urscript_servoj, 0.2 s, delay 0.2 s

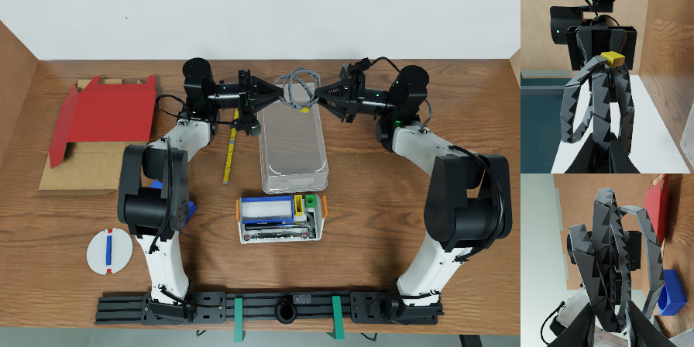R joints 2 117 72 46 -79 92, 453 -73 241, 16 99 1, -1 1 -100, 21. L joints -9 123 80 44 79 89, 462 20 240, 5 -100 0, 1 0 -100, 9. Camera 32 53 820, 37 2 -93, 0 -100 -2
servoj([0.0425, 2.0479, 1.2484, 0.8094, -1.3855, 1.6078]) # right
rq_move(197) # right
servoj([-0.1571, 2.1461, 1.3994, 0.7652, 1.3842, 1.5467]) # left
rq_move(230) # left

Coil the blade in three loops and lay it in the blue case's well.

servoj([0.0351, 2.0473, 1.2427, 0.7976, -1.3912, 1.5793]) # right
rq_move(195) # right
servoj([-0.1506, 2.1446, 1.3986, 0.7669, 1.3976, 1.5275]) # left
rq_move(255) # left
